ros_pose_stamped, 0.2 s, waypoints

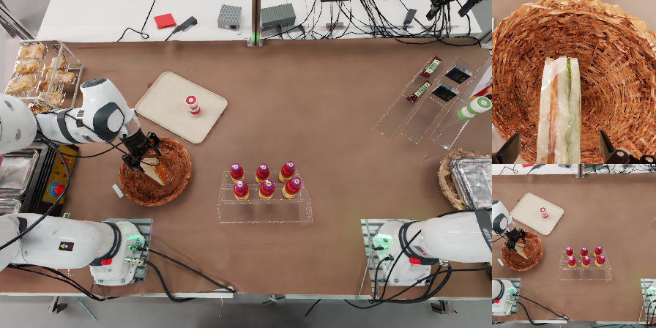R 287 -104 103, -34 -11 -94, 84 -48 -25, 88. Camera 2 -492 932, 32 2 -95, 1 -100 -2
pose: {position: {x: 0.2868, y: -0.1044, z: 0.1027}, orientation: {x: -0.842, y: -0.508, z: 0.174, w: 0.042}}
gripper: {position: 0.0884}

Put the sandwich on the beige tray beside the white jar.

pose: {position: {x: 0.2830, y: -0.1067, z: 0.0907}, orientation: {x: -0.844, y: -0.506, z: 0.175, w: 0.041}}
gripper: {position: 0.0682}
